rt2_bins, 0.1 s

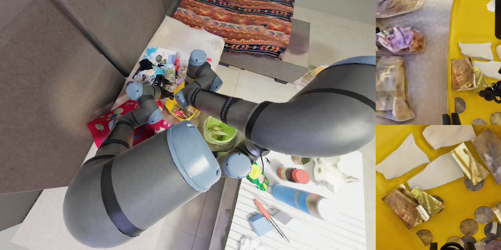R 468 4 85, 1 12 -99, -97 -26 -4, 26. L 469 110 101, 43 -45 -78, -63 -77 11, 4. Camera 43 44 785, 28 -4 -96, -5 -100 3

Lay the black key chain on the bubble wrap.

0 129 125 136 126 128 131 255 128 128 128 128 128 128 255
